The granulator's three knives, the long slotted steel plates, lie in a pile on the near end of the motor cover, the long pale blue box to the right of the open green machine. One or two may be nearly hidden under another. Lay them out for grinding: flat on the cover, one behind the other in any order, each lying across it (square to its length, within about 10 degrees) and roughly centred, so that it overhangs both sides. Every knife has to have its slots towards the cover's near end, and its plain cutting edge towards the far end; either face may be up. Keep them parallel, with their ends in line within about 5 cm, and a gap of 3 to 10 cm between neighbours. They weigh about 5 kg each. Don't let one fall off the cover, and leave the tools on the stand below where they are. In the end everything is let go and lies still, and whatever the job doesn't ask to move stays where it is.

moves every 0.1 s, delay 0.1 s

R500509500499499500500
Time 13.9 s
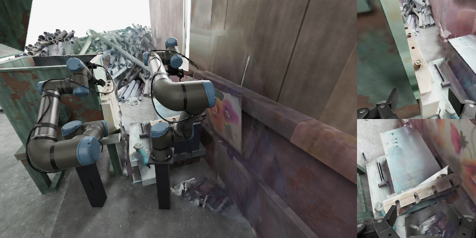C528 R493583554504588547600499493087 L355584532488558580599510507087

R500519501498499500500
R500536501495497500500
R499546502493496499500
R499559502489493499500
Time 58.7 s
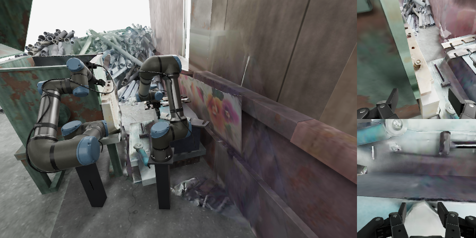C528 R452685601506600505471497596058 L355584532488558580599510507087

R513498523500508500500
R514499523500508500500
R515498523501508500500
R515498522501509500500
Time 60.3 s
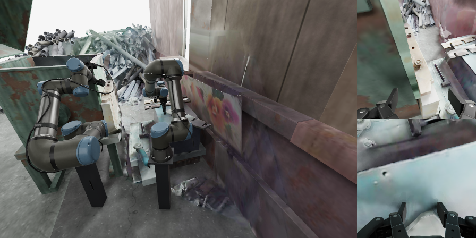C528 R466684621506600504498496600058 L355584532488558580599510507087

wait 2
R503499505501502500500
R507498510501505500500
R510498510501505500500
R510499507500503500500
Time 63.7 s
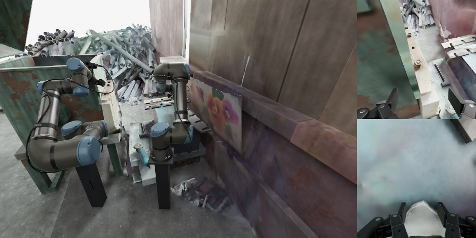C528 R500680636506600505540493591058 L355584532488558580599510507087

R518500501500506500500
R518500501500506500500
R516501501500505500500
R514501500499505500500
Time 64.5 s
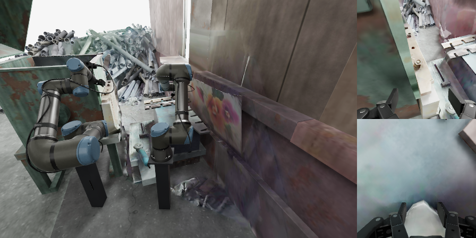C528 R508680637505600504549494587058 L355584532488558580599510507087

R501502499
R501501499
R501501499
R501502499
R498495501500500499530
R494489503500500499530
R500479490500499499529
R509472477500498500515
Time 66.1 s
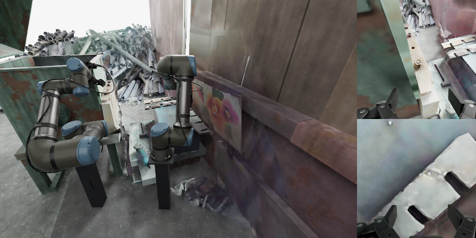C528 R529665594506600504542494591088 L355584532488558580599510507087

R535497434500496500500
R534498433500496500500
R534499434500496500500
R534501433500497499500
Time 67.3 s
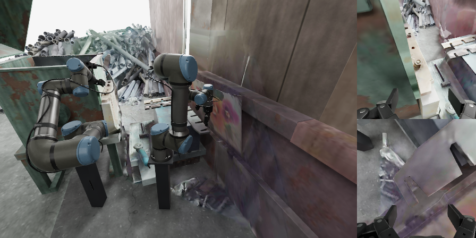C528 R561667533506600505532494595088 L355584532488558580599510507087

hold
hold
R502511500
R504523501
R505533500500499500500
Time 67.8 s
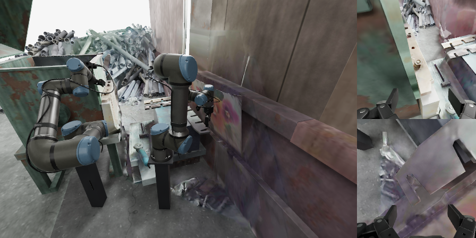C528 R562670533506600505532493595088 L355584532488558580599510507087

R503534500
R501528499
R500522499
R499515499
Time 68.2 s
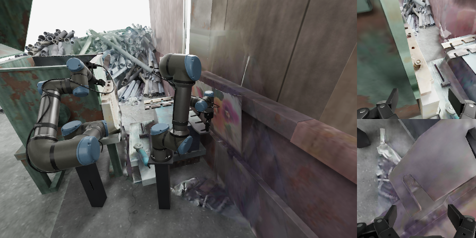C528 R563681533506600505531493595088 L355584532488558580599510507087

R499513499
R497509500
R496506501
R494503503
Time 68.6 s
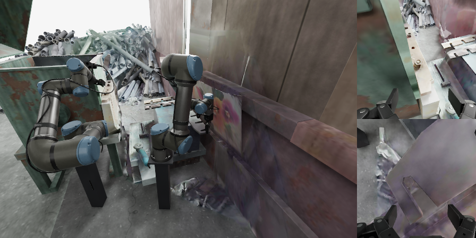C528 R562684533506600505531493595088 L355584532488558580599510507087

R494502503
R493502502
R494501500
R492501499499501500500
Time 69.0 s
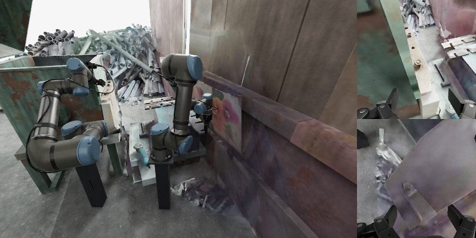C528 R560684534506600505531493595088 L355584532488558580599510507087

R492501498
R490501497500502500500
R490501497501503500500
R488501496501503500500
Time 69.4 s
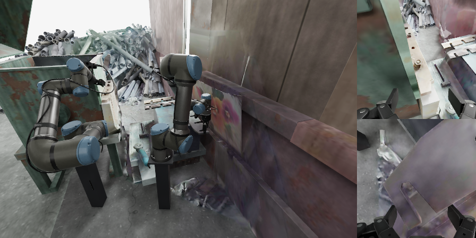C528 R557684533506600505533494594088 L355584532488558580599510507087

R487501496500503500500
R484501496500503501500
R483501496500504501500
R481501495500505501500
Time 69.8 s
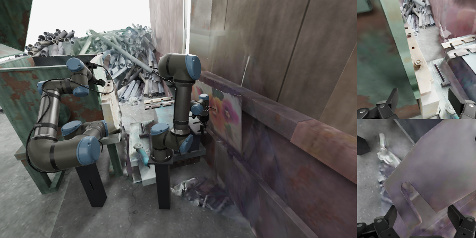C528 R553685532506600505538494592088 L355584532488558580599510507087

R480501495500505500500
R480501495500505500500
R480502496501505500500
R480502496501505500500
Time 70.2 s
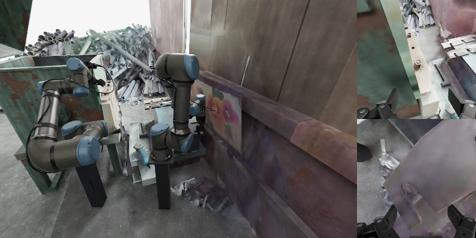C528 R545685530506600505544493589088 L355584532488558580599510507087

R479501496501505500500
R479501497500505500500
R479501497500505501500
R479502498500505501500
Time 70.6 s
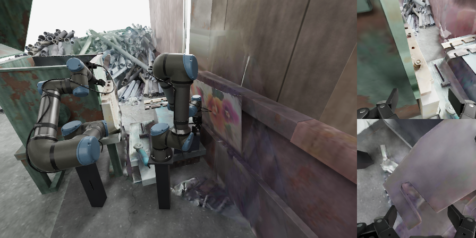C528 R538686529507600504550493587088 L355584532488558580599510507087

R479501497500505501500
R479502498500505500500
R479501498500505500500
R479501499501505500500
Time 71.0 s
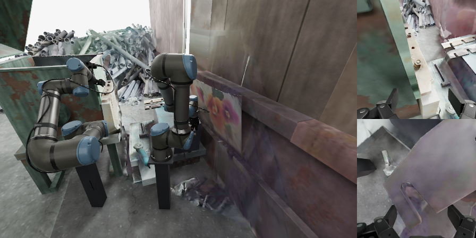C528 R530686528506600504556493583088 L355584532488558580599510507087

R479501499501505500500
R479501499501505500500
R479501499500505501500
R479501500500505501500
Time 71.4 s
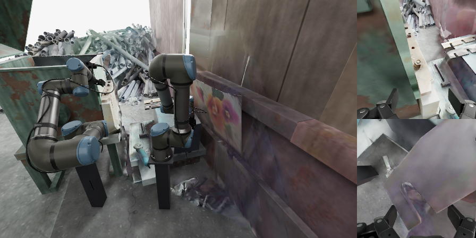C528 R524686528506600504561493579088 L355584532488558580599510507087

R479502500500505501500
R479502501501505500500
R479501501501505500500
R479501501500505500500
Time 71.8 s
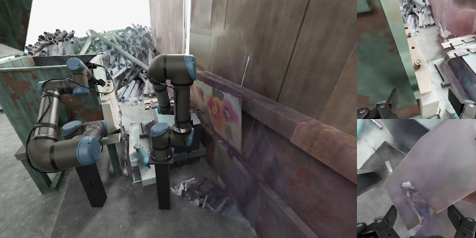C528 R516687528506600505566493575088 L355584532488558580599510507087

R479500502500505500500
R479501502500505500500
R479501502501505500500
R480501502501505501500
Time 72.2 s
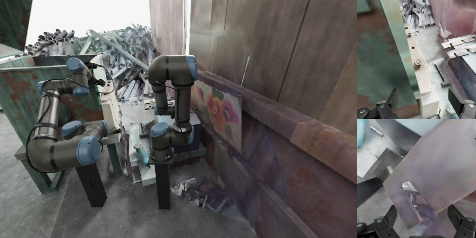C528 R509687528507600504570492571088 L355584532488558580599510507087

R480501503501505501500
R479501503500505501500
R479501504500505500500
R479501504500505500500
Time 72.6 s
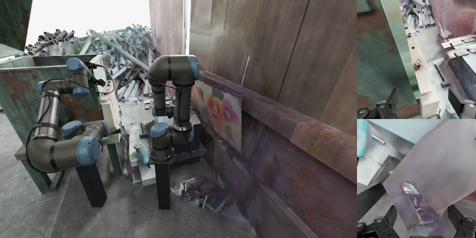C528 R501688529506600504575493566088 L355584532488558580599510507087

R480501504501505500500
R500500500500500500500
R500500500
R513499496
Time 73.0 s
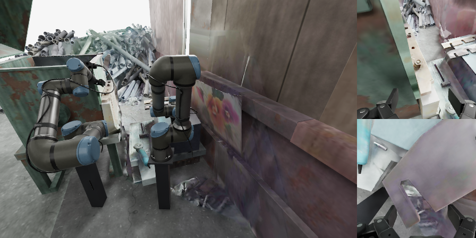C528 R499688530506600504576493564088 L355584532488558580599510507087

R518498496
R505500499
R504500499
hold
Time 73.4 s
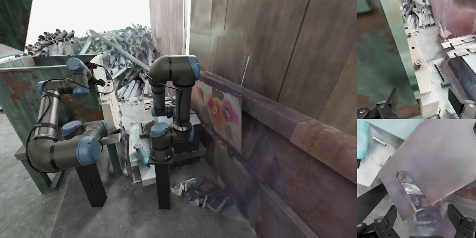C528 R502688529506600504575493565088 L355584532488558580599510507087

hold
R495500501501503500500
R489501502501505500500
R487501504501505500500
R490501505
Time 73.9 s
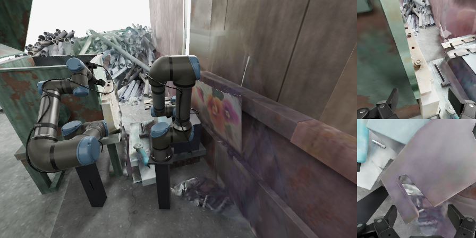C528 R499688529506600505578493562088 L355584532488558580599510507087

R493501505
R494500505
R493500504500502500500
R491500504
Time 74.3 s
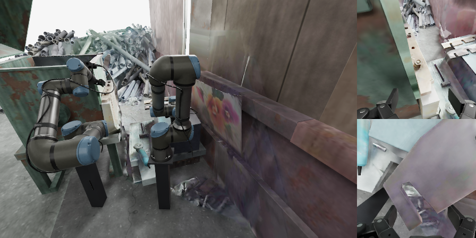C528 R496688531506600504579492561088 L355584532488558580599510507087

R488500504500503500500
R488500505501503500500
R486500505501504500500
R486500506501504501500
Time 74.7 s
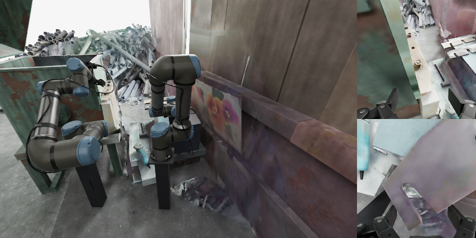C528 R492688532506600504582492557088 L355584532488558580599510507087

R485500506500504501500
R485501506500504501500
R484500507501503500500
R500500500500500500500
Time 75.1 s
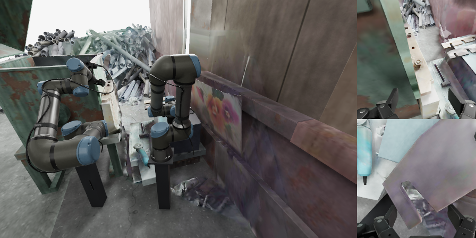C528 R489688533506600504583493555088 L355584532488558580599510507087

hold
R509499495
R506500498
R505500498
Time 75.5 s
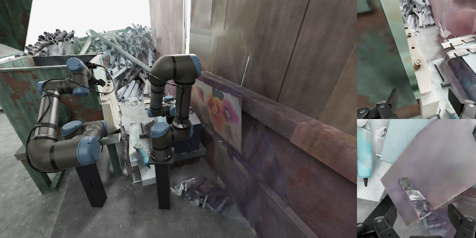C528 R489688533505600504583493555088 L355584532488558580599510507087

hold
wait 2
R496502501501501500500
R491503502
R490503504
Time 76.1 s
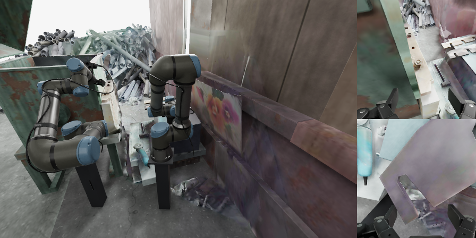C528 R488689533505600505584493554088 L355584532488558580599510507087

R494502504500501499500
R496501505
R495500505500502500500
R492499506
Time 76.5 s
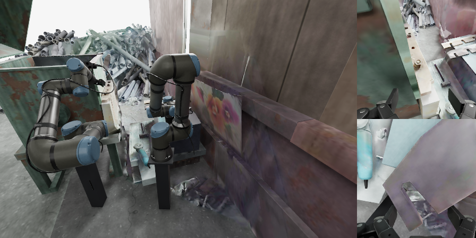C528 R486689534506600504584492553088 L355584532488558580599510507087

R490499506500502500500
R488500507501503500500
R488500507501504500500
R487500509501504500500
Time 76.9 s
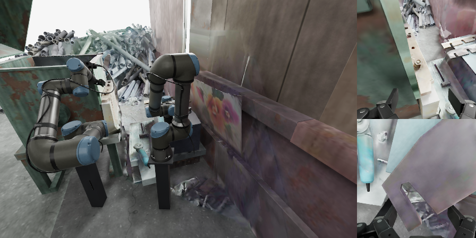C528 R482689536506600504586492550088 L355584532488558580599510507087

R500500500500500500500
R500500500
R509499495
R507501497
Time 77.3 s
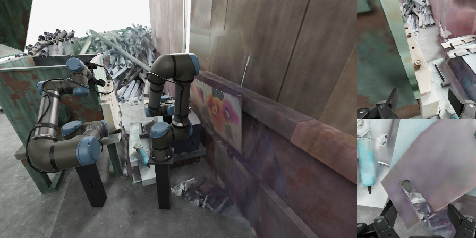C528 R482689536506600504586493550088 L355584532488558580599510507087

R504500498
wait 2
R498501500
R494501501
R493501503500501500500
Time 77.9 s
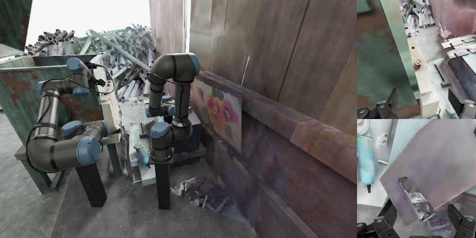C528 R482689536506600504586493550088 L355584532488558580599510507087

R495500504
R496500505
R495500504500501500500
R494500503
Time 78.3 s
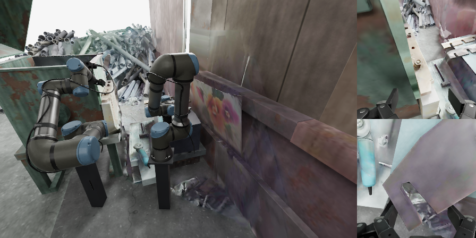C528 R480689537506600504587493549088 L355584532488558580599510507087

R493499504500502500500
R493500503
R493500503
R493500503501501500500
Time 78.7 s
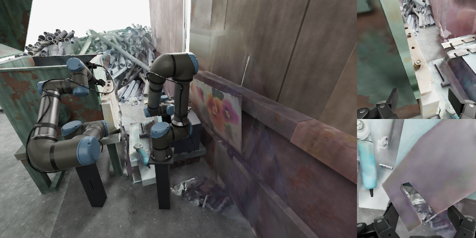C528 R478689538506600504588493547088 L355584532488558580599510507087

R493499504501502500500
R494499504
R494500504500502500500
R494500504
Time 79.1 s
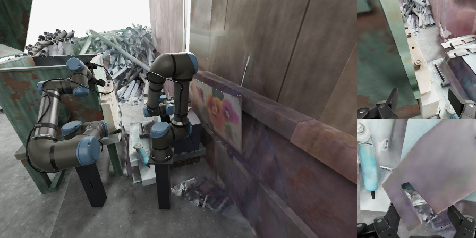C528 R476689538507600504589492545088 L355584532488558580599510507087

R493500504
R494499504500501501500
R493499504
R493499504501502501500
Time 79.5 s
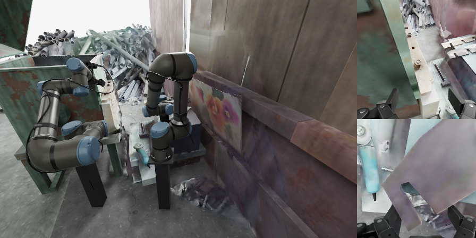C528 R474689539506600503590493544088 L355584532488558580599510507087

R494500504
R494500504501502500500
R495500504
R493499504500502500500
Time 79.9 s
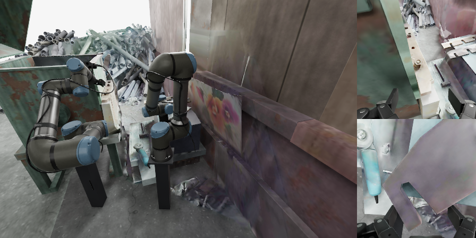C528 R472689540506600504591493541088 L355584532488558580599510507087

R494499504
R493499504
R494500505500501500500
R493500505501502500500
